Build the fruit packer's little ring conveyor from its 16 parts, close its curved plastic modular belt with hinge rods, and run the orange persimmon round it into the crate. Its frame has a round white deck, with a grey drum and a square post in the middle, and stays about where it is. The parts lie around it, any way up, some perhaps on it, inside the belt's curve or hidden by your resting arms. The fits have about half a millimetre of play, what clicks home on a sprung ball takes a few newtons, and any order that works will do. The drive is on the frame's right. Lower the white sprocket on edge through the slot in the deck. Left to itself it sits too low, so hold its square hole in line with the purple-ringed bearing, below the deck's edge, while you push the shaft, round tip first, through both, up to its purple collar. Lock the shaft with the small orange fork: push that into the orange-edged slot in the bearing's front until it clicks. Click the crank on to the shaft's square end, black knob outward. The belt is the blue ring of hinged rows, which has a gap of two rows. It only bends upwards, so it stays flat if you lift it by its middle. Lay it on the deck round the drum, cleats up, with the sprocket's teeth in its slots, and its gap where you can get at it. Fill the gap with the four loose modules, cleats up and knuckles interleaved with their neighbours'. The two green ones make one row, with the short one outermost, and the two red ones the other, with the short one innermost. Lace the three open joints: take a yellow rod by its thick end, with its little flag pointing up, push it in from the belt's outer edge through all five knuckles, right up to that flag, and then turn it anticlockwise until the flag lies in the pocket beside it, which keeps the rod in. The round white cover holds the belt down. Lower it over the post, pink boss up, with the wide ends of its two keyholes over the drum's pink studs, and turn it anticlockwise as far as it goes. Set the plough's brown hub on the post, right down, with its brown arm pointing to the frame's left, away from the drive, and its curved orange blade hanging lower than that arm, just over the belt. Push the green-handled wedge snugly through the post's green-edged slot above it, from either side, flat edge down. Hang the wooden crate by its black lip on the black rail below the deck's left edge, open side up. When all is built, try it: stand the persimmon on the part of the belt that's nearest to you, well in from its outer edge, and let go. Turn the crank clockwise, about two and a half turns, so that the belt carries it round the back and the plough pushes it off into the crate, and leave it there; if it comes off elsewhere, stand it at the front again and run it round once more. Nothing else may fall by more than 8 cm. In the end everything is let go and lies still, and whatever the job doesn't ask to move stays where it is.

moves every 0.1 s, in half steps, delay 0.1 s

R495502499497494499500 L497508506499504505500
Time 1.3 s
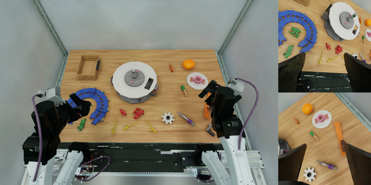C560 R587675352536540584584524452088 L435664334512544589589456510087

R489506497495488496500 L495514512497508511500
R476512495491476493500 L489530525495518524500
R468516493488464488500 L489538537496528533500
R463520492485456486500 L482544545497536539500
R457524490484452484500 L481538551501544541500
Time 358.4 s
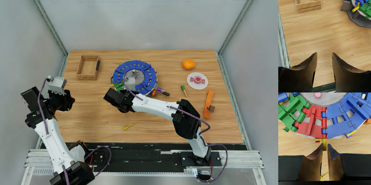C560 R486708365512563576599497487009 L414682351522554581597499474033

R504500502
R504500502
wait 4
R503500501503500501516
R501500502503500501516
R501502502503500501514
R497506495
R497512490492498502500
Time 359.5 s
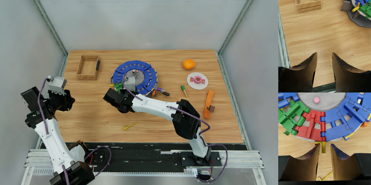C560 R487706367514559579599496485024 L414682351522554581597499474033

R496514489490496503500
R496514489490496503500
R495514487490496503500
R495514487490496503500
R495514487490496503500
R495514487490496503500
R495514487490496503500
R496514489490496503500
R496514489490496503500
R496514489490496503500
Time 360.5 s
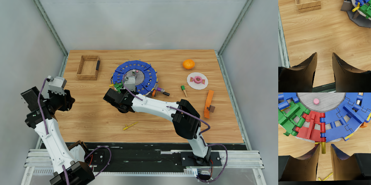C560 R487706367514559579599496485024 L414682351522554581597499474033

R496512489492496502500
R497512490492496502500
R497512490492496502500
R497512490492498502500
R497512490492498502500
R497510490494498501500
R497510490494498501500
R498510492492498502500
R498510492492498502500
R498510492494498501500
R497510490494498501500
R497510490494498501500
R498510492494498501500
R498510492492498502500
R499510494492498502500
R498510492494498501500
R497510490494498501500
R496508486494498501500
R496506481492498502500
R496494461492498502500
R493482441492498502500
R495452447488492503500 L513508495499504503500
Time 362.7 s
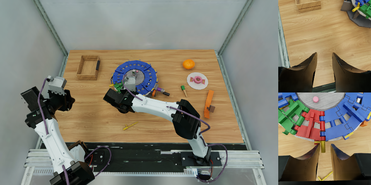C560 R487707364515561578599495486024 L414682351522554581597499474033

R500420468485488502500 L524518490498510504500
R509402492484488505500 L534524487496512505500
R523412512481482504500 L549538481494518506500
R535432521481474499500 L559548475491522508500
R537442527481468499500 L568558470489526509500
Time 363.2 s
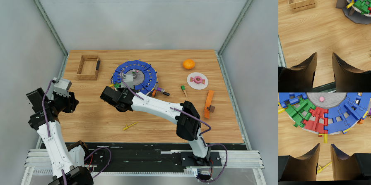C560 R487696363509565575600494492024 L422686349529556578594500465033

R523452519485470502500 L549544476492518510500
R512462521487466505508 L546544475492516510500
R506474522491462508508 L549548476492516510500
R508478530492458510506 L558556473489520509500
R508480525494464510500 L546544480490514506500
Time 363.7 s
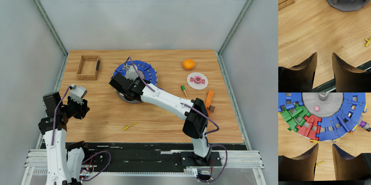C560 R493693369501571570599491507032 L435696343540562568585502447033

R501476530495462512505 L541540483492512507500
R497476530496458514505 L544542484492512507500
R501478534495456512500 L557552478492516507500
R501476530498464513500 L545540485494510506500
R498472529498462513505 L541538490495508507500
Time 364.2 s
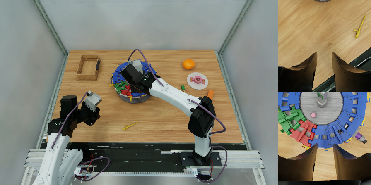C560 R498694377490574566597492523036 L447705336549568555574501433033

R496472528499458514505 L544538493495508507500
R499472531499454514500 L557548487495514507500
R500470528499462514500 L545540490496508505500
R499470526501460513505 L543540494496506505500
R495468526501456513505 L548540495496508505500
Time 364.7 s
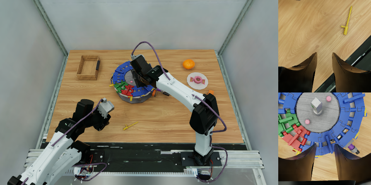C560 R502694384479577561592494538042 L456712332552572546565502424033

R494466534500454516500 L563546489495514507500
R494466534502462515500 L552538490496512505500
R491466536505460516500 L553536495498510504500
R488480530503458512500 L550534499501508502500
R487488529500458512500 L555532495501510502500
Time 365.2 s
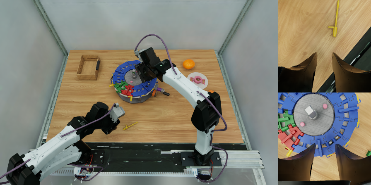C560 R506691390467576556585497553045 L467721327553578533553500415033

R489488529500462512500 L552530493498510501500
R489484520500468512500 L539520500502504499500
R487484514503468512505 L525510506
R489482513505468513505 L513504506
R492484514507470512500 L506500506
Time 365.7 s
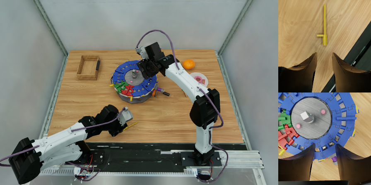C560 R508692395460576551577499564049 L473726325554579528547499412033

R491484517507472512500 L503502505
R488484519507474512500 L502502503
R485484518508474514500
R484482521509474516500
R484478516509476516500
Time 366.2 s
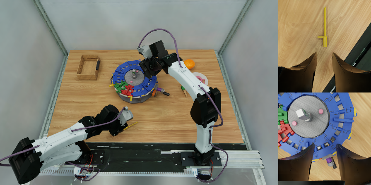C560 R511693398455576548572499570050 L474726326555579529547499412033

R480476514509480516500
R477478511508484514500 L500504500
R475478508508486514500 L498504501
R475478508507486512500
R476480507507488512500
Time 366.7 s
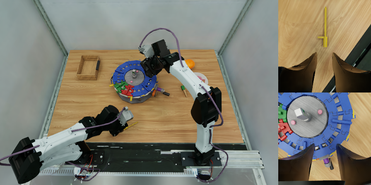C560 R511692399453575547569498572050 L474726326554579530548500412033

R476480507505488513500
R476478507505488513500
R476480507505488513500
R476478507505488513500
R476478507505488513500
R476478507507488512500
R478478506505488513500
R478478506505488513500
R478478506505488513500
R478478506507488512500
R478476506507490512500
R479478508507490512500
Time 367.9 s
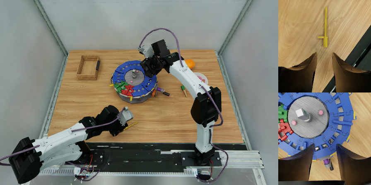C560 R510692399451574546568499573050 L474726326554579530549500413033

R482480506504492511500
R482480506504492511500
R484480505504492511500
R484482505506492510500
R484482505505492509500
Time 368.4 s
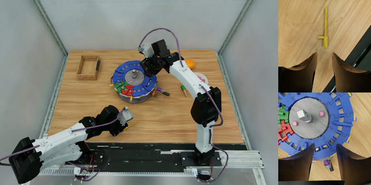C560 R510692399451574546568499574050 L474726326554579530549500413033

R484482505505492509500
R486482504503492510500
R486482504503492510500
R486482504503494510500 L504504500498502501500
R486484504503494510500 L508510502
R486484504503494510500 L512520505
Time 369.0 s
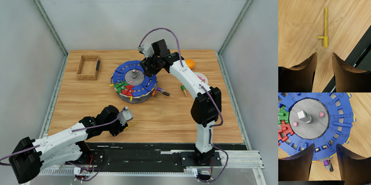C560 R510692399450573547567499574050 L474727326553579529549499413033

R486484504503494510500 L516522507501504497500
R486484504503494510500 L516520507
R486484504503494510500 L517514509502504496500
R488484503504494507500 L518510508504504495500
R490486503503496505500 L518508508504504495500
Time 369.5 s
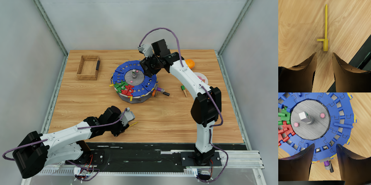C560 R509691399448572546566500575050 L475732327553580528548499413033

R494490501 L515508505
R497492502 L515508505
R497496502 L513508506
R498496501 L511504503
R498496501 L508500502
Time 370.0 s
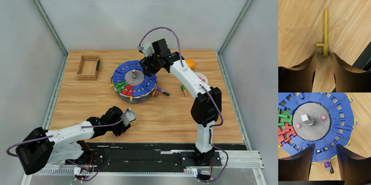C560 R508690399447571546566500575050 L477734328554579529548499412033

L504500500
hold
hold
hold
hold
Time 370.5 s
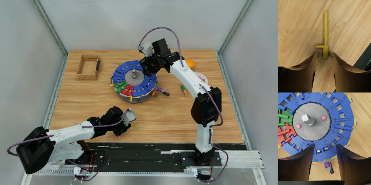C560 R508690399447571546566500575050 L477734328554579529548500412033

hold
hold
L500500500500502500466
L500500500500500500466
L500500500500500500479
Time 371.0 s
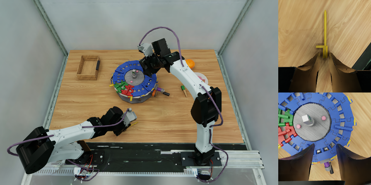C560 R508690400447571546566500576050 L477734328555579529547500412009

L500500500500500500491
L500500500500500500491
L500500500500500500491
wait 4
L500486500
L500474500
L500446500
L500418500
L495406512510496506491
L483410519519492512491
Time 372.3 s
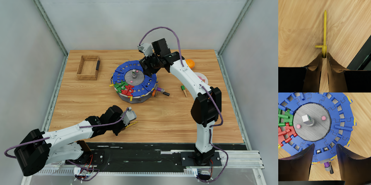C560 R508690400447571546566500576050 L478726329555578530547501412009

L462442522526486524491
L447464529531482533491
L443472538536478534491
L446468546541476534491
L449460551545476534491
